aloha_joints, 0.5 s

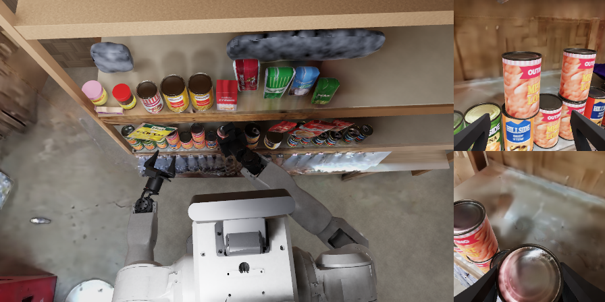R joints -5 -27 41 114 -34 -35 -22, 521 16 178, 77 42 -48, 48 -88 0, 54. L joints -28 18 2 -103 19 -19 23, 456 252 135, 91 -40 8, -40 -92 1, 71. Camera 74 31 1346, 30 -2 -95, -6 -100 0
[-0.486, 0.307, 0.042, -1.800, 0.338, -0.332, 0.403, 0.79, -0.082, -0.473, 0.710, 1.982, -0.593, -0.619, -0.386, 0.59]

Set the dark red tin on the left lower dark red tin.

[-0.473, 0.293, 0.047, -1.791, 0.324, -0.329, 0.376, 0.80, -0.093, -0.460, 0.703, 1.967, -0.603, -0.622, -0.405, 0.48]
